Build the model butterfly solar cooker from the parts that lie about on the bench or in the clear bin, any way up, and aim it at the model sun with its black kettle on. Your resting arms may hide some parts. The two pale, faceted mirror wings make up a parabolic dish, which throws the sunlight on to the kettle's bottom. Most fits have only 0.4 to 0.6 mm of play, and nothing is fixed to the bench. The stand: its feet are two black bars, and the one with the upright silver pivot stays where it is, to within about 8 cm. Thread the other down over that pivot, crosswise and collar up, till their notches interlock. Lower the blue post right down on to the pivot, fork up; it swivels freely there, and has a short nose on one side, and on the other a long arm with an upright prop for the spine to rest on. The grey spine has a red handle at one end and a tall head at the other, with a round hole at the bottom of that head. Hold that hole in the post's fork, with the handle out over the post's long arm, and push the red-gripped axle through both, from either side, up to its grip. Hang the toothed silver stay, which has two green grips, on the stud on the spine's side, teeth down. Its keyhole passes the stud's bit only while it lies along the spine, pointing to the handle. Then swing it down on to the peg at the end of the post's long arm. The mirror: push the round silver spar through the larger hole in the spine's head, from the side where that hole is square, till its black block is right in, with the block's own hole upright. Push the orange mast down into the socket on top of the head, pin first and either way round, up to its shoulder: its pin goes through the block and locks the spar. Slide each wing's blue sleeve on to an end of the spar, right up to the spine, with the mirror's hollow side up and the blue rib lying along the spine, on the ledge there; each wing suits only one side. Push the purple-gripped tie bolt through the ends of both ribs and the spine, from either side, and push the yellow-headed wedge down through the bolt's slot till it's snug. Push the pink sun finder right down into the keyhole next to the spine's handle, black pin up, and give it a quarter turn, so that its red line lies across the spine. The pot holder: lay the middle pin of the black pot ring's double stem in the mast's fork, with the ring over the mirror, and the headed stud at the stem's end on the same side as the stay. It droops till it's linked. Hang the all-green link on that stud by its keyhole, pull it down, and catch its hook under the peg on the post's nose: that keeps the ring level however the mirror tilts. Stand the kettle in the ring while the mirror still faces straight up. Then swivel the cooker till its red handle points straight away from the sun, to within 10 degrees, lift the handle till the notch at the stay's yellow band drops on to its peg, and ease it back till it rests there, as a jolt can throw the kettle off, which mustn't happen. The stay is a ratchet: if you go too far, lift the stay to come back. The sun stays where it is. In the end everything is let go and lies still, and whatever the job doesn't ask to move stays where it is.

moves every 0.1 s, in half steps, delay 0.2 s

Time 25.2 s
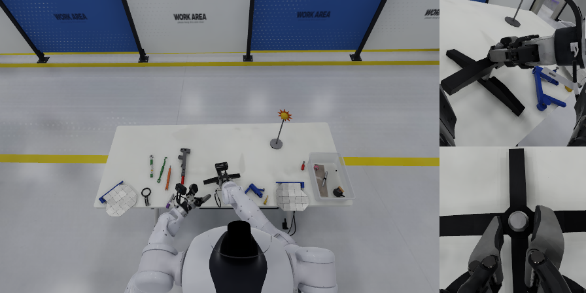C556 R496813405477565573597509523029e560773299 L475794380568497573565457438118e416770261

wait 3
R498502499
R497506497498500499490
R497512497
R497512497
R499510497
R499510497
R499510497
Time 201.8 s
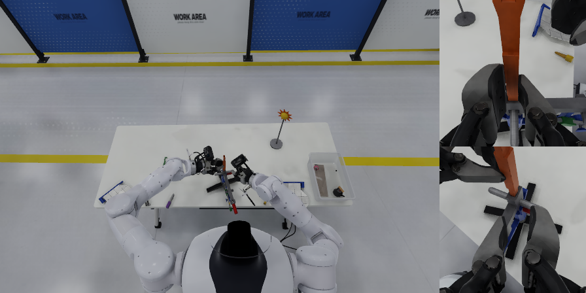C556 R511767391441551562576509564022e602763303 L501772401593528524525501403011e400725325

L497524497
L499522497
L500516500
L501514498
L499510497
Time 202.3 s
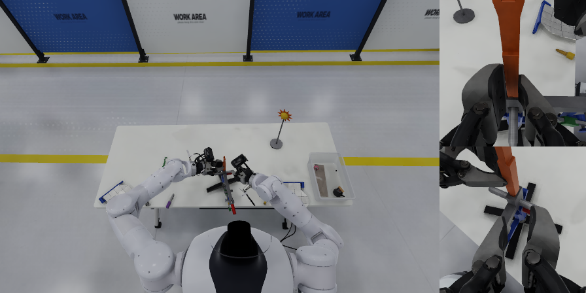C556 R511767391441551562576509564022e602763303 L500775401593528524525501403011e400726325

L499508497
L501506498
L501504498
L501504498
L501504498
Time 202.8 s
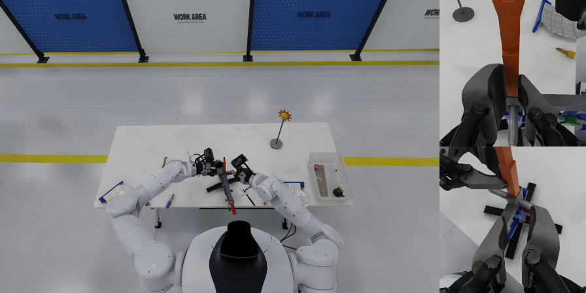C556 R511767391441551562576509564022e602763303 L500776401593528524525500403011e401727326

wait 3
R517514507494506500500
R535528516487512499500
R551538523485518500500
R559540524483520500500
R555538520486518499500
R556532522487518499540
R562536523486520499540
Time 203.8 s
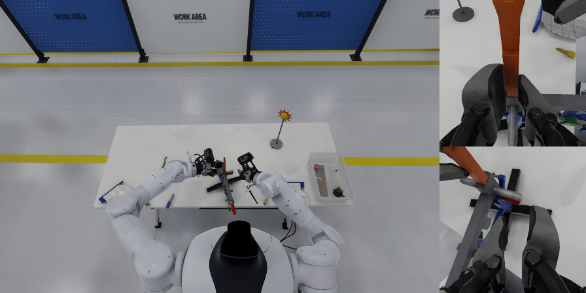C556 R521774395449558563583515553022e604762302 L501776401593528525525500403011e401727326

R568536525486520499540
R542522514491512501540
R544520513491512501539
R555524518489516500525
R570530524490520498509
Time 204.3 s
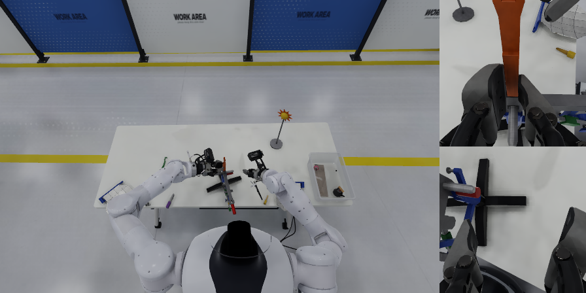C556 R534781400459565564590519539086e606762301 L501776401593528525525500403011e401727326

R544520513494512500500
R545518511494510500500
R558520517491514501500
R574522521490518498500
R547514512494512500500
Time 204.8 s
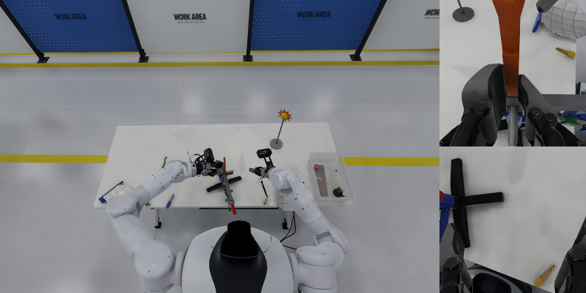C556 R547786404467569564594520527103e608761300 L501776401593528524525500403011e401727326

R546510514496512500500e500502496
R560512517496514500500
R574518519494516500500
R548514510496510500500
R548510510496510500500
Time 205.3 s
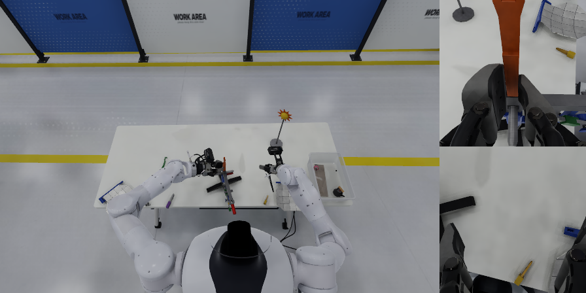C556 R562789408475573564597521514103e609760299 L501776401593528524525500403011e401727326

R559510515496512500500
R577514518496516499500
R549506513498510499500
R547504512498510499500
R561506515498512499500
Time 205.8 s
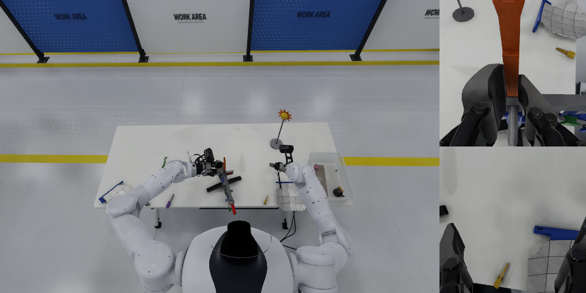C556 R576793411483576563598520503103e611759299 L501776401593528524525500403011e401727326

R577508518498514499500
R549504511500510500500
R548502510500510500500
R559504513498512499500
R578506516498514499500
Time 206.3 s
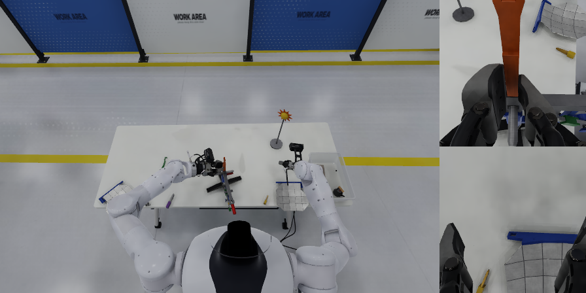C556 R589794414489577563598520493103e613757299 L501776401593528524525500403011e401727326

R551502512500508500500
R550504509500508500500
R560504511500512500500
R577504513500514500500
R549502511502508501500
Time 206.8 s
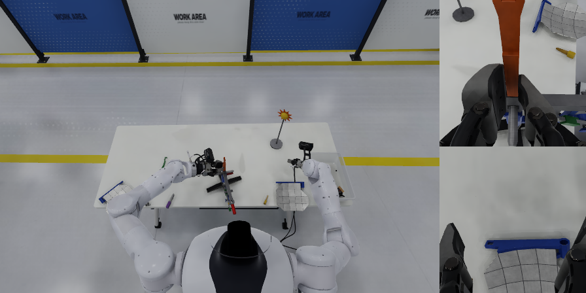C556 R604796416495578563597519485103e614755300 L501776401593528524525500403011e401727326

R550504509503508499500
R561506509501510498500
R576506509501514498500
R551502507503508499500
R551506507503508499500
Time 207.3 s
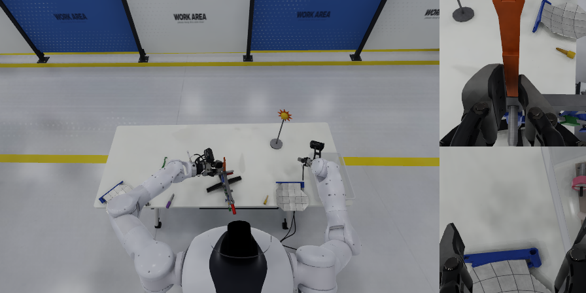C556 R619797419502577563595518476103e616753301 L501776401593528524525500403011e401727326

R564510508503510499500
R576514509501512498500
R550508505501508498500
R546516503501506496500
R554526504503506493500
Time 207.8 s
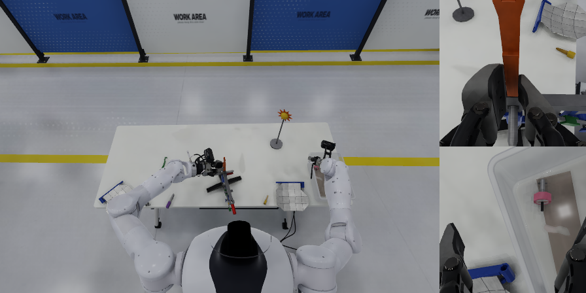C556 R633800420508576564594516469103e616752303 L501776401593528524525500403011e401727326

R560534500501508492500e489502513
R534522501
R522522500501504498500
R523524503502502494500
R518530498500502494500
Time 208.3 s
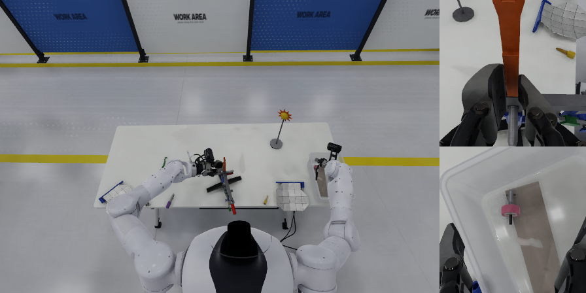C556 R645805421515575565593512465103e615751305 L501776401593528524525500403011e401727326

R513526499
R510520502501500496500
R508514501
R502512501499500497500
R500514500
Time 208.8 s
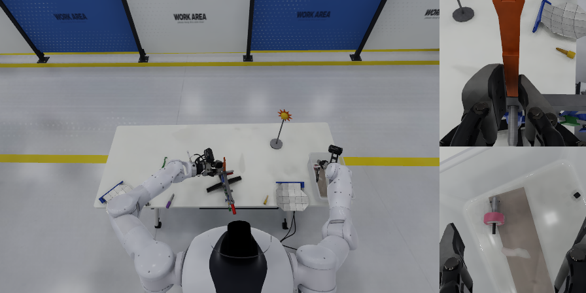C556 R649811421519573565593508464103e614752306 L501776401593528524525500403011e401727326

R499516502500500496500
R501516498
R498514499
R500508500
R498506499
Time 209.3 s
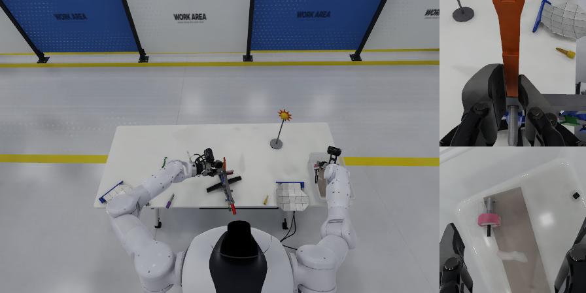C556 R650814421521573565593505463103e613752307 L501776401593528524525500403011e401727326

hold
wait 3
R497506501
R497510501
R497514501
R499514502
